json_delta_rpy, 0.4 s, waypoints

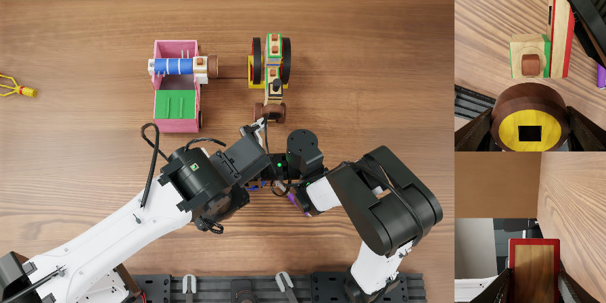R 241 43 128, -1 100 -10, 3 -10 -99, 31. L 156 36 182, 5 -11 -99, 52 -84 12, 51. Camera 20 23 905, 32 0 -95, -2 -100 -1

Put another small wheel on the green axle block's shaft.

{"right": {"position": {"x": 0.1, "y": -0.2, "z": 0.0}, "rotation": {"roll": 0.0, "pitch": 0.1, "yaw": 0.0}, "grip": 0.00}, "left": {"position": {"x": 15.7, "y": 9.3, "z": -0.7}, "rotation": {"roll": -0.2, "pitch": 0.0, "yaw": 0.1}, "grip": 0.11}}
